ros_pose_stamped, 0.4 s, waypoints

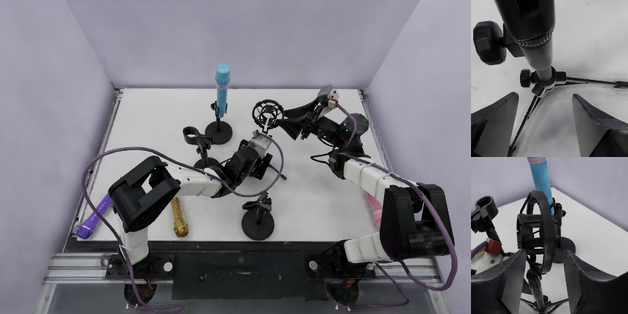R 375 -130 279, 52 85 13, 86 -51 -10, 42. L 344 -63 79, 74 -48 -46, -55 -83 -2, 60. Camera -112 11 858, 52 0 -86, 0 -100 0
right_pose: {position: {x: 0.3754, y: -0.1296, z: 0.2792}, orientation: {x: -0.591, y: -0.294, z: -0.636, w: 0.401}}
right_gripper: {position: 0.0418}
left_pose: {position: {x: 0.3440, y: -0.0628, z: 0.0785}, orientation: {x: 0.817, y: -0.252, z: 0.500, w: 0.143}}
left_gripper: {position: 0.0599}

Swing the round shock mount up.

right_pose: {position: {x: 0.3675, y: -0.1367, z: 0.2854}, orientation: {x: -0.576, y: -0.303, z: -0.644, w: 0.401}}
right_gripper: {position: 0.0522}
left_pose: {position: {x: 0.2929, y: -0.0258, z: 0.1587}, orientation: {x: 0.797, y: -0.298, z: 0.509, w: 0.129}}
left_gripper: {position: 0.0829}
